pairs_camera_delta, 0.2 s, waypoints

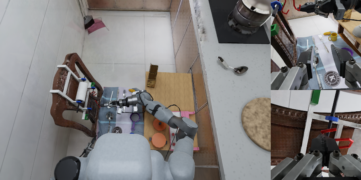R -232 104 1144, -98 11 -14, 11 -22 -97, 4. L -228 293 1062, 24 -67 70, 97 24 -10, 28. Camera 1420, 1 -41 -91

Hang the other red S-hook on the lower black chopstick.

R: position x=-15 y=-4 z=-7 rotation rx=+0.3 ry=-5.0 rz=-1.4 grip=-4 | L: position x=+0 y=+0 z=+0 rotation rx=+0.1 ry=-0.1 rz=-0.2 grip=+1
